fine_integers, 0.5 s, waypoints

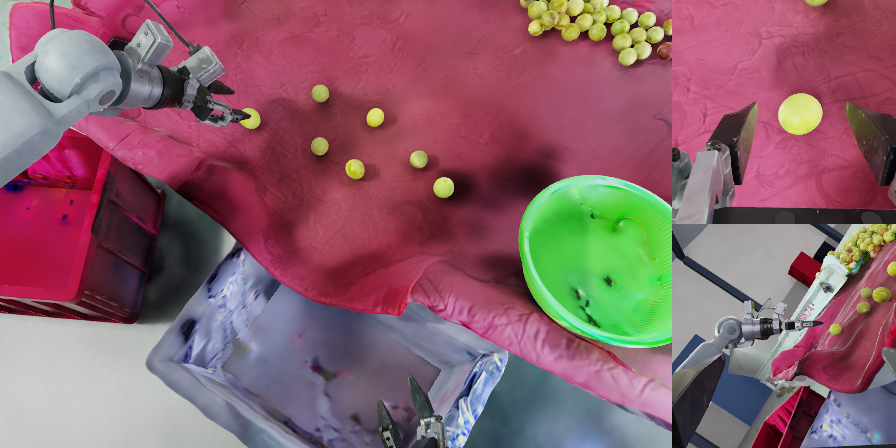R 288 -107 449, 72 67 17, 49 -32 -81, 101. L 637 304 390, 51 -35 -79, -57 -82 0, 58. Camera 238 -53 1166, 31 14 -94, 37 -93 -1
28796,-10689,44869,-14982,1620,-11733,10140,63723,30401,38979,26686,-8330,9226,5776

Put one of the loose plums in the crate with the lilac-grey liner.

28782,-10659,44872,-14977,1619,-11718,10140,64432,29693,34012,26686,-8325,9244,5640
